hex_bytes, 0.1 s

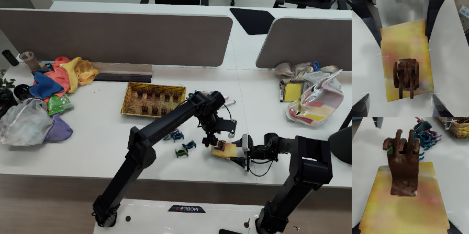R 244 844 388, -94 29 19, 20 2 98, 60. L 183 776 410, 45 88 -16, -32 -1 -95, 50. Camera 896, 1 83 56, 100 -1 0

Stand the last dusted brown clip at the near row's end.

800800800800800800C2B8068018728108067FB6F8
